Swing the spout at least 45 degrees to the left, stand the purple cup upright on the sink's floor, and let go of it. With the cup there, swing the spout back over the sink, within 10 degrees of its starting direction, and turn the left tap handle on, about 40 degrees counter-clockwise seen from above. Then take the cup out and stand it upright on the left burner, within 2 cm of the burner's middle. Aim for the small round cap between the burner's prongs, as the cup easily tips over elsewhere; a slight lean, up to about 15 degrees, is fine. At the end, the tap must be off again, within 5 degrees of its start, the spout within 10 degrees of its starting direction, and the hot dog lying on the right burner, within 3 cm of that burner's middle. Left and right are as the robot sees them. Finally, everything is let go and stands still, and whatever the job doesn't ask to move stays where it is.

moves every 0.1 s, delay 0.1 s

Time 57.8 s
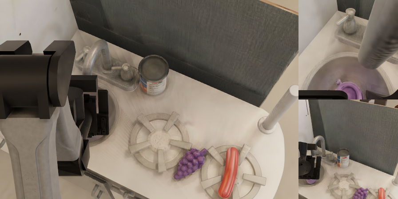C568 R462728333501568573600499499069

R500501499499501500472
R500501499499501500484
R500501499499501499495
R500501499499501499495
R501501499499501500495
R500489496499501500505
R499477493
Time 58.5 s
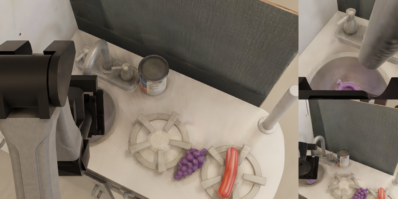C568 R462728333501568573600500499047

R496464485
R493455481
R502457473
R513463465496501500500
R527478464494502500500
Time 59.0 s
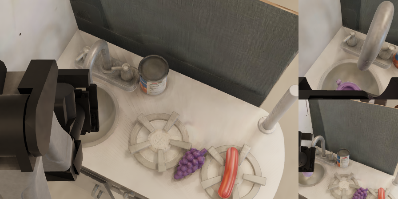C568 R461711330501564577600499499047

R535491465492502500500
R534500467491499500500
R518505471492496501500
R517503477494497501500
R521503482495500502500
